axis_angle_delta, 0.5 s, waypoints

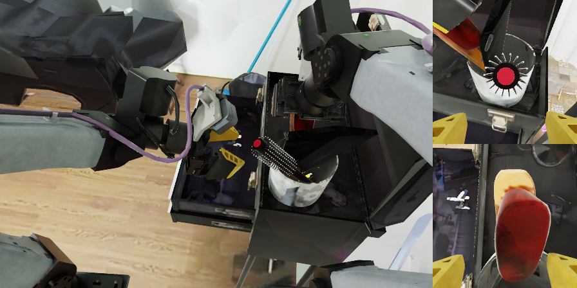R 320 -186 194, 56 -4 -83, -4 -100 2, 63. L 234 -61 166, 14 -91 -39, -99 -16 3, 59. Camera -81 -46 571, 62 4 -78, 6 -100 0

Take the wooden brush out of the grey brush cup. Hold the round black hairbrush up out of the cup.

right position: 1.0 -0.4 2.0; rotation: 0.11 -0.98 -0.14 5.9; gripper: 6.2
left position: 0.1 -0.3 0.3; rotation: -0.64 -0.70 0.32 1.2; gripper: 5.8
